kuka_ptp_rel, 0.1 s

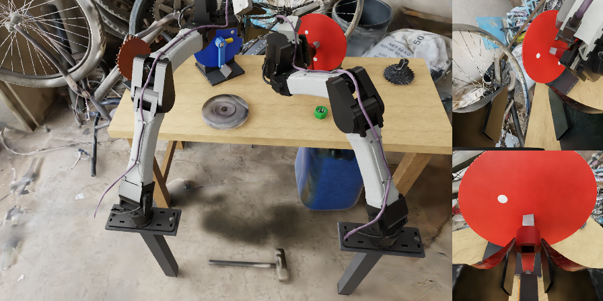R joints 37 129 98 33 73 -18, 531 -132 681, 81 -58 1, -56 -78 28, 32. L joints -17 131 123 7 59 32, 554 14 771, 24 -97 -1, -83 -20 -52, 59. Camera -410 -17 1332, 61 12 -78, 12 -99 -6

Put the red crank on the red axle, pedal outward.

R: PTP_REL {A1 -0.03, A2 0.06, A3 0.17, A4 -0.18, A5 -0.11, A6 0.08}
R: GRIP(0.0)
L: GRIP(60.0)
